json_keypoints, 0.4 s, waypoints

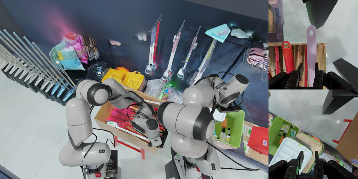R 278 -522 935, -4 -1 -100, 0 100 -1, 30. L 136 -89 728, -4 -10 -99, -87 49 -1, 30. Camera -154 39 1988, 51 0 -86, -5 -100 -2
{"right": {"points": [282.9, -521.9, 1055.1, 277.8, -547.5, 935.3, 277.9, -497.5, 935.1]}, "left": {"points": [140.9, -77.6, 847.3, 113.9, -77.1, 727.7, 157.4, -101.5, 728.2]}}

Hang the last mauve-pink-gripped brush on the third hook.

{"right": {"points": [283.0, -521.7, 1054.9, 277.9, -547.3, 935.1, 278.0, -497.3, 934.9]}, "left": {"points": [143.4, -68.4, 834.8, 114.4, -69.2, 715.7, 158.4, -93.8, 715.8]}}
